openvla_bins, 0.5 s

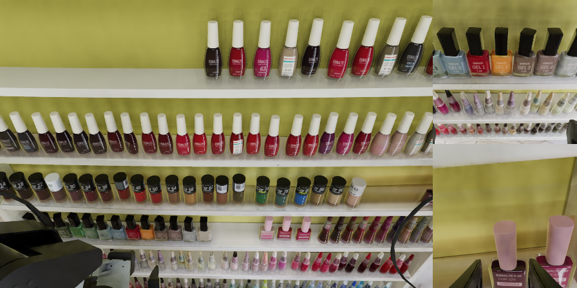R 443 100 560, 6 -54 84, 100 5 -4, 35. L -173 259 592, 3 -30 96, 100 1 -3, 97. Camera 503, -1 -78 -63

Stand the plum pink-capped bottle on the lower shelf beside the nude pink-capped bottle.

127 117 141 118 133 130 95 128 128 128 128 128 128 254
